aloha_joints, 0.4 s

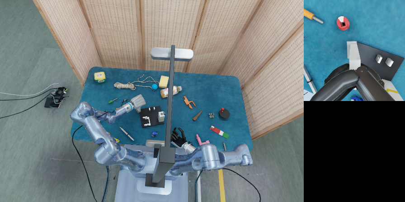R joints 12 -89 -2 -97 -104 46 164, 267 -132 140, 96 -7 26, 25 55 -79, 22, tips -29 100 108, -51 117 133, -52 87 95, -55 85 65, -70 83 53. L joints -50 -73 -6 -96 70 44 52, 426 163 128, 2 0 -100, 58 -82 2, 17, tips 19 101 111, 44 112 136, 38 76 82, 48 74 63, 62 70 51. Camera -155 32 1297, 47 2 -88, 8 -100 2
[-0.881, -1.269, -0.102, -1.678, 1.220, 0.763, 0.914, 0.18, 0.019, 0.101, 0.111, 0.044, 0.112, 0.136, 0.038, 0.076, 0.082, 0.048, 0.074, 0.063, 0.062, 0.070, 0.051, 0.207, -1.552, -0.034, -1.694, -1.823, 0.802, 2.854, 0.24, -0.029, 0.100, 0.108, -0.051, 0.117, 0.133, -0.052, 0.087, 0.095, -0.055, 0.085, 0.065, -0.070, 0.083, 0.053]

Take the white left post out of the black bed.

[-1.098, -1.412, -0.191, -1.457, 0.590, 0.766, 1.126, 0.00, 0.019, 0.101, 0.111, 0.044, 0.112, 0.136, 0.038, 0.076, 0.082, 0.048, 0.074, 0.063, 0.062, 0.070, 0.051, 0.207, -1.552, -0.034, -1.694, -1.823, 0.802, 2.854, 0.29, -0.029, 0.100, 0.108, -0.051, 0.117, 0.133, -0.052, 0.087, 0.095, -0.055, 0.085, 0.065, -0.070, 0.083, 0.053]
